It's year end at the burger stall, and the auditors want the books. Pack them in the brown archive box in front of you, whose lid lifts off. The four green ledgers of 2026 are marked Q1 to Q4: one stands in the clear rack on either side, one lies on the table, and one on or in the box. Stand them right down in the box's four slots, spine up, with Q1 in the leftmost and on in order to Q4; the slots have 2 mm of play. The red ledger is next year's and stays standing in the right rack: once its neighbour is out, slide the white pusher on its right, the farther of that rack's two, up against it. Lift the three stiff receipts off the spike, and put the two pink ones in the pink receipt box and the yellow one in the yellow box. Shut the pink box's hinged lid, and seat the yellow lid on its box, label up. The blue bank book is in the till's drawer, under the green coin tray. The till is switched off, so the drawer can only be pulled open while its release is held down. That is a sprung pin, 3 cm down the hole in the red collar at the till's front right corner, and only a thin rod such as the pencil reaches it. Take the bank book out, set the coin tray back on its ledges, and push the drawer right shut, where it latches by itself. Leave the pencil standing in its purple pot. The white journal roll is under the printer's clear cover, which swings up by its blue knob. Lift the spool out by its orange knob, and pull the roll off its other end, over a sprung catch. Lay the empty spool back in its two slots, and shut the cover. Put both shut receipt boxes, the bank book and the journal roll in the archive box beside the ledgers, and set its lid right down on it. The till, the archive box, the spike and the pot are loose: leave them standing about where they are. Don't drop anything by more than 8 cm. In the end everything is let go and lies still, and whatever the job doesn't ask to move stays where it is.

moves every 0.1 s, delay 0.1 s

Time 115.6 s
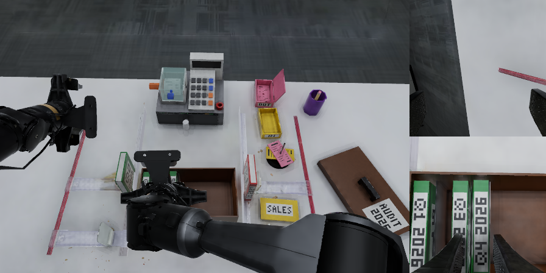C557 R482645309499590544600500502026 L430632356498571571493571429093

R501496500 L512518474476496495500
R500497500 L517517472476498495500
L522514470476500493500
L526511468476501493500
L529507466477503491500
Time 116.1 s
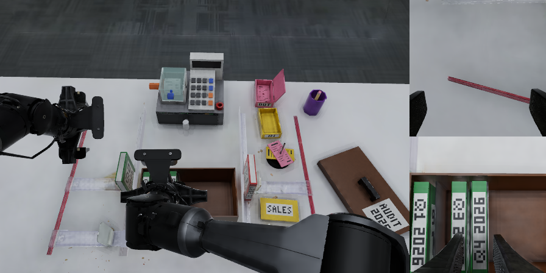C557 R483644309500590544600500501026 L434639345500589545505545411093

L532504464477504491500
L532501466479506490500
L530498469481507491500
L526497473484507492500
L518497482490505495500
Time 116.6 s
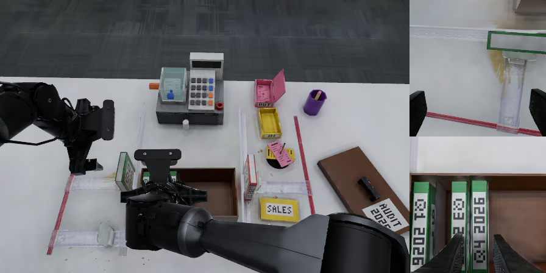C557 R483644309499590544600500501026 L445641333513597518507518402093

L515496485492505496500
L514495486493505497500
L514495486493506497500
L513495486493506497500
L512496488494506497500
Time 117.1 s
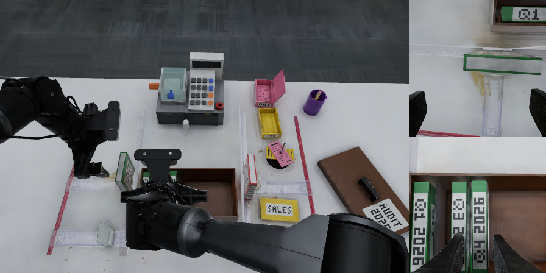C557 R483644309499590544600500501026 L449640329519598509506508400093

L511496489495505497500
L511496489495505497500
L511496489495505497500
L509496491496505498500
L507496493497504498500
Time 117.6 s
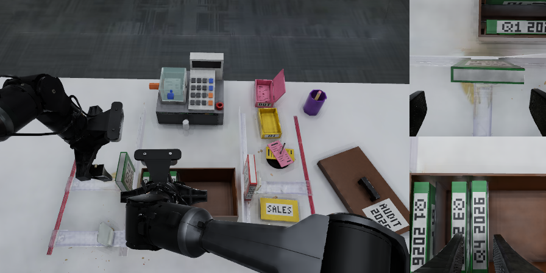C557 R483644309499590544600500501026 L452639326523597503504502400093

L505497495498504499500
L505497496499504499500
L504497496499504500500
L504497496499504500500
L503498496499503500500
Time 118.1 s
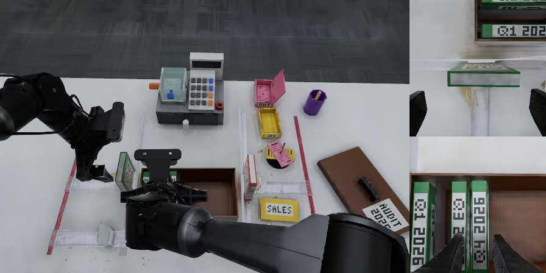C557 R483644309499590544600500501026 L453638325524597501502501400093

L502499497
hold
hold
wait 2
R509492494 L503509500
R516486488 L505516499
